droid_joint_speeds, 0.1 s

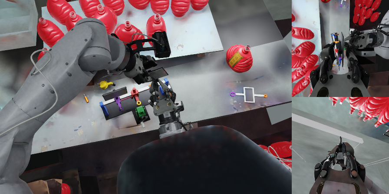R joints -72 -63 33 -117 62 -53 -38, 443 -80 312, 99 -1 13, 5 94 -35, 10. L joints -12 -69 -7 -76 -8 -38 -65, 449 -56 377, -5 -56 -83, -100 6 2, 32. Camera 163 35 1042, 31 -8 -95, -26 -97 0

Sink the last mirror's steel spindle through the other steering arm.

[0.00, 0.00, 0.00, 0.00, 0.00, 0.00, 0.00, 1.00, 0.02, 0.02, -0.01, 0.02, 0.00, -0.05, 0.02, 1.00]
